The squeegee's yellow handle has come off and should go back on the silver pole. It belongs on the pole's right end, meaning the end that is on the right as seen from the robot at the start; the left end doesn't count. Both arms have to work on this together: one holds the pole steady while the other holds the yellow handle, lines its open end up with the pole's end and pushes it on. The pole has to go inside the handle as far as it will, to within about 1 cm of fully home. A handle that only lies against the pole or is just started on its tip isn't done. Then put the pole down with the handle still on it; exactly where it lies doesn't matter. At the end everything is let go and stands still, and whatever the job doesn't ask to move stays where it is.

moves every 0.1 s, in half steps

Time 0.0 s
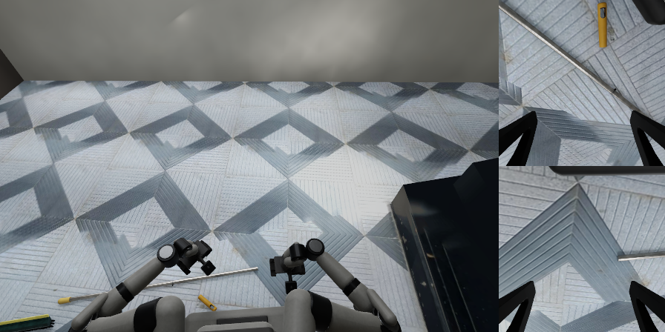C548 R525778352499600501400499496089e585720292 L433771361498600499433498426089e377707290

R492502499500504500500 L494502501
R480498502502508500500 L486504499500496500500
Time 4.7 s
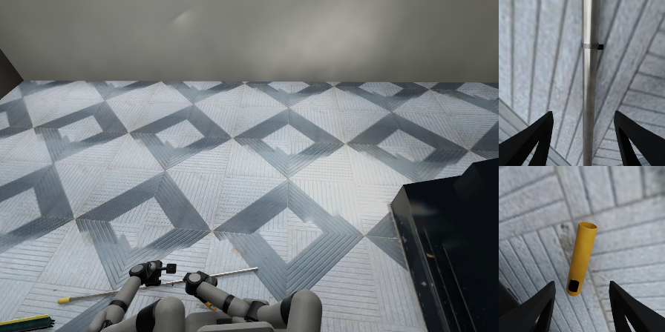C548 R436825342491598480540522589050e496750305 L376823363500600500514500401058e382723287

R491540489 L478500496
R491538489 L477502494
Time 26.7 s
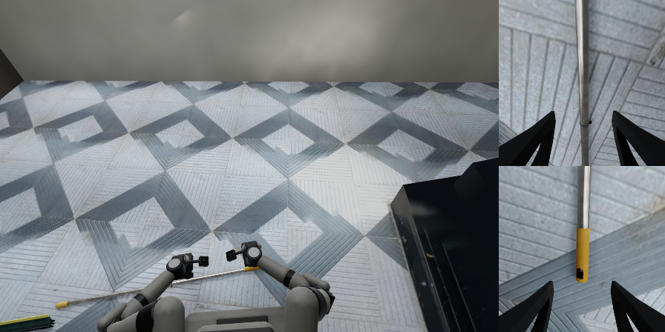C548 R487810379497600499481501598054e548739317 L415812366500600500514500401054e385727290

R523504506501504494500
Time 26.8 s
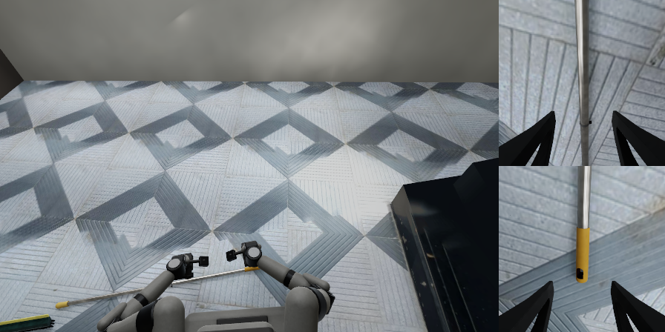C548 R487810379497600499481501598054e548739317 L415812366500600500514500401054e385727290

done
